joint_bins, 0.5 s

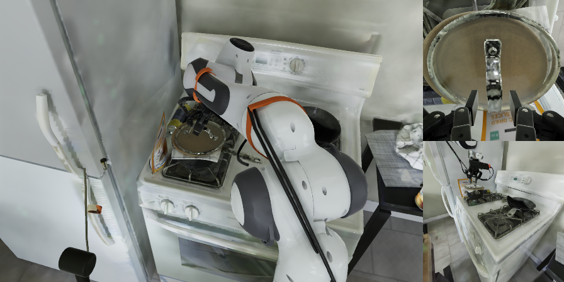R joints 22 7 3 -106 22 120 -68, 546 323 183, -1 35 -94, -99 14 7, 42. Camera -232 122 970, 67 14 -73, 20 -98 0

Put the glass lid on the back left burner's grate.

127 128 130 128 128 128 128 122
